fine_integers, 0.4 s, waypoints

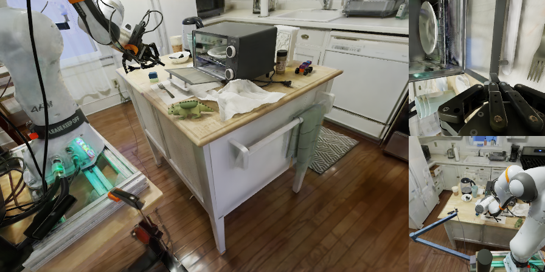R 482 191 102, 70 -26 -67, -67 9 -74, 1. Camera -18 -644 377, 51 61 -60, 71 -70 -11
48208,19130,10226,-16039,19730,-9724,70

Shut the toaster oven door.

45370,21465,10317,-15848,20043,-8839,85
